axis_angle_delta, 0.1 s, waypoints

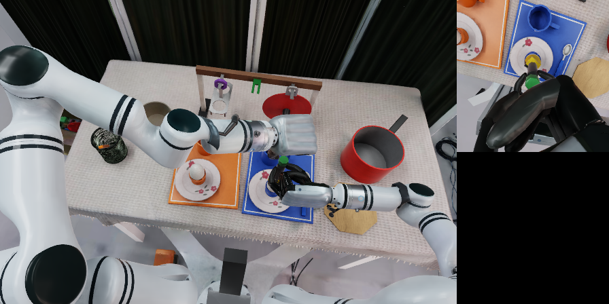R 333 -83 173, 74 46 -49, -53 85 0, 21, tips -21 101 112, -40 119 134, -37 79 86, -44 88 62, -63 86 55. L 329 -85 247, 0 0 -100, 29 -96 0, 38, tips 6 92 118, 25 124 143, 24 83 82, 40 84 70, 57 81 61. Camera 5 1 834, 47 7 -88, 15 -99 0

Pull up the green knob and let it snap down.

right position: 0.0 -0.1 1.1; rotation: -0.90 -0.43 -0.10 0.4; gripper: 0.0; thumb: 0.0 0.0 0.1; index: 0.0 0.0 0.0; ring: 0.0 0.0 0.0; little: 0.0 0.0 0.0
left position: 0.0 0.1 1.5; rotation: -0.31 -0.70 0.64 0.7; gripper: 4.5; thumb: 0.0 0.0 -0.1; index: 0.0 0.0 0.0; middle: 0.0 0.0 0.0; ring: 0.0 0.0 0.0
